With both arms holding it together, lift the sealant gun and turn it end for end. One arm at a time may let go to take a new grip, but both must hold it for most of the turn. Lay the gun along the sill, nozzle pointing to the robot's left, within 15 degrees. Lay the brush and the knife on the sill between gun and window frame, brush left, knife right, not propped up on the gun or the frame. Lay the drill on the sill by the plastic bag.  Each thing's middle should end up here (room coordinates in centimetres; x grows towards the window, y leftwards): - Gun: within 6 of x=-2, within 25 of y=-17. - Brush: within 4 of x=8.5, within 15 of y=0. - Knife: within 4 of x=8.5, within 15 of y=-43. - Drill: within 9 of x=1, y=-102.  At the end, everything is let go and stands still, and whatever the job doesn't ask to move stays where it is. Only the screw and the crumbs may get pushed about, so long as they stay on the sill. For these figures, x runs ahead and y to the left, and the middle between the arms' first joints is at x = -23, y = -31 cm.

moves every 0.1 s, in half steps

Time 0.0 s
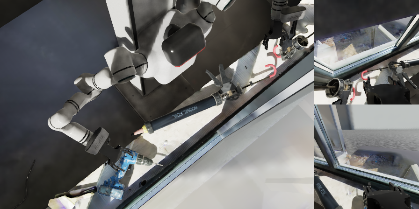C576 R465815264571556457448501415064e428796338 L629816392513584447403501478065e587787449

R502502501 L496506495499508497500
R502502504502498501500 L493512488502514494500
R506506509502492504500 L482526473501532488500e485500512
R510510514506490506500 L474536460500548483500e482502512
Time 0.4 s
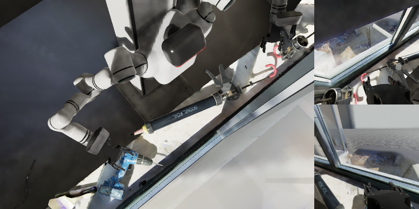C576 R466816265571557459449501414064e428796338 L628818389510583446401507492065e586787449

R515512517507486507500 L461548454500566478500
R517514521506482509500 L453554444500580476500
R521518526508480510500 L444550436500588476500
R523522530511478512500 L441546434501590474500
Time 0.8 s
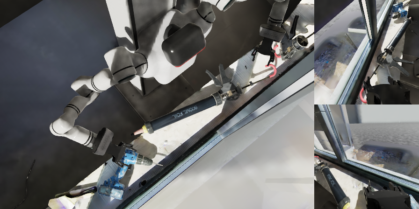C576 R470819270571564472461504408064e426794334 L616830377491584446419526553065e587790445

R527526535512474515500e479478481 L439538437502592472500
R529528536510470517500e477476480 L437532440502592472500
R528530541512470518500 L433524445501594469500
R531532543511470519500 L431520449501594467500
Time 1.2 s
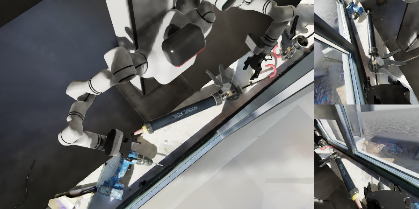C576 R476826278567574493479509403064e423791329 L603837366477588459477536590065e595790436

R533534544511468519500 L429516452499594466500
R533534544510468517500e495484468 L429514452496594466500
R531534543510470517500e494484469 L429516452492594468500e533492440
R527534542508472517500 L430520453491594470500e528492434
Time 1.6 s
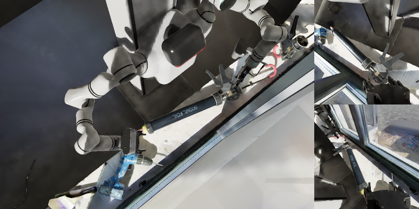C576 R482833288557581513499516401064e424789323 L588841357475593473548536580065e601789424

R530534542506472516500 L435522454489594471500
R530536545508472517500 L432522451487594472500
R532536546508472517500e517496464 L430524453485594473500
R531536543507472514500e517494464 L430526453481594475500
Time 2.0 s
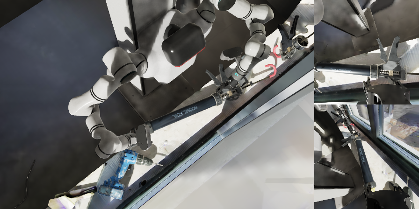C576 R488841297542586528516523404064e428789316 L574846348479596481593526526065e603789411

R526534537504474512500 L432526454477594480500
R524532536504476512500 L431524456473592482500
R524530536504478512500 L434522462472592484500
R522526532505480511500 L432518468471592485500
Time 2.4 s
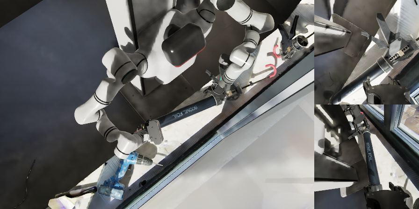C576 R493847305529588536529528408064e433790310 L561851341477595478589511455065e603789403

R518522527504484508500e520498477 L435512478471588485500
R516520523503488507500e515496481 L434508487468584486500
R512516515501490506500 L446502495472570488500
R509512511499492504500 L456498501476556489500
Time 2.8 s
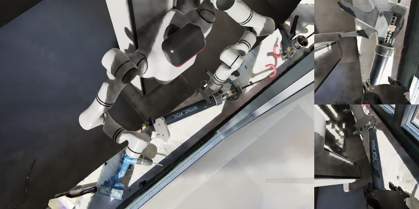C576 R495851309522589540535531412064e437791307 L549853339473592473551490415065e603788401

R508508510 L473496504484536492500
R506504506502496501500 L483496503491522496500
R505502503 L494498501494510498500
hold
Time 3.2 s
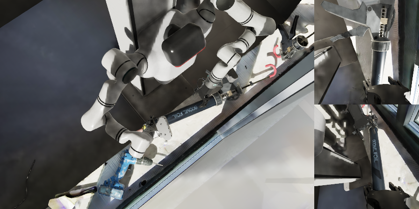C576 R496852310520589541536532412064e439791306 L545852339471591471538483409065e604787401

hold
hold
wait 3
R503510502 L499510494
R505520503 L496518488
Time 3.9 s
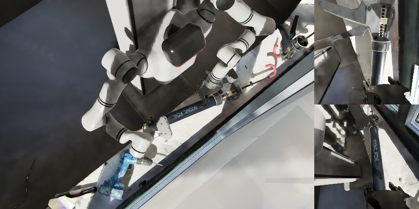C576 R496853310520589541537532413064e439792307 L546853339471591471538483409065e603788401

R513540509503502499500 L490538476502500501500
R518556517 L482554469
R518560524 L479560471502500501500
R515556525502500501500 L476558474
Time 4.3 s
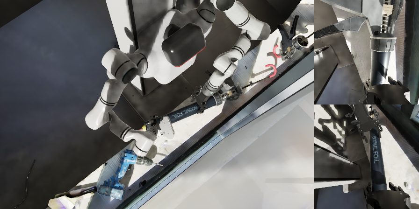C576 R499864314520588542537534413064e442795310 L543865334471592472538484409065e599791398

R511542519 L481542482
R508528513 L483526489
R506516506 L490514493
R502510504 L495508497
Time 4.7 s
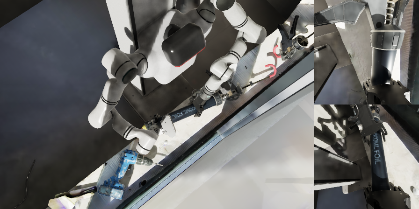C576 R501869316519588543537534413064e443797312 L541870332471592472538484409065e596794397

R500504500 L497504498
hold
hold
hold
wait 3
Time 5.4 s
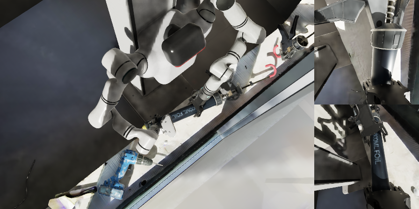C576 R501869316519588543537534413064e443797312 L541870331471591472538484409065e596794397

R500500500500502500484 L500500500502500501460
R500500500500502500484 L500500500502500501460
R501500498500500500489 L503500499500500500460
R501500498500500500494 L503500499500500500460
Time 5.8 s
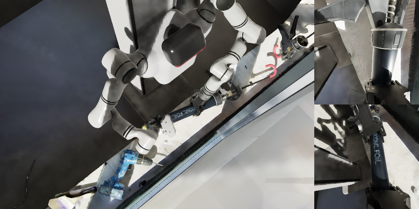C576 R501869316520588543536534413055e443797313 L540870331470591472538485409055e596794396

R501500498500500500494 L503500499500500500460
R501500498500500500494
R502494501500500500504 L502494501
R502490501502498501500 L502490501503498499490
R502478504505496503500 L502476508507496500490
